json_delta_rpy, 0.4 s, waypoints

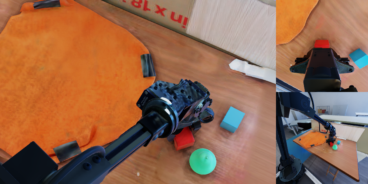R 315 -97 12, 0 0 -100, 71 -71 0, 29. Camera 99 -131 743, 31 16 -94, 45 -89 0

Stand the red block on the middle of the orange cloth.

{"arm": {"position": {"x": 1.5, "y": 2.6, "z": 9.2}, "rotation": {"roll": -0.1, "pitch": -0.3, "yaw": 0.0}, "grip": 0.28}}
